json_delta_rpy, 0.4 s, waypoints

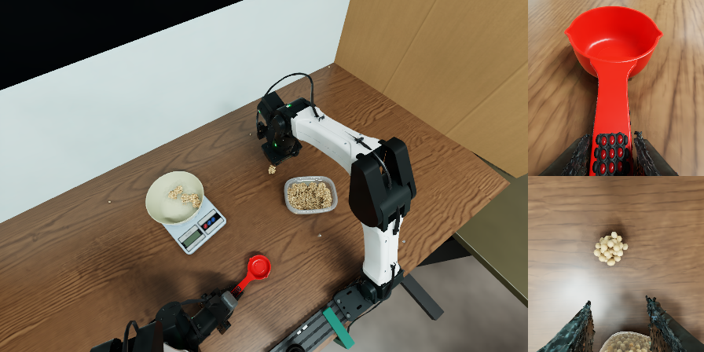R 442 -249 106, 16 0 -99, -1 -100 0, 30. L 193 60 18, 18 -90 -39, -98 -19 -1, 21. Camera 138 9 771, 37 -25 -89, -55 -83 1

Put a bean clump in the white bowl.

{"right": {"rotation": {"roll": 0.0, "pitch": -0.1, "yaw": 0.0}, "grip": 0.33}, "left": {"position": {"x": -2.0, "y": 1.0, "z": -1.0}, "rotation": {"roll": -0.5, "pitch": 2.1, "yaw": 0.0}, "grip": 0.00}}
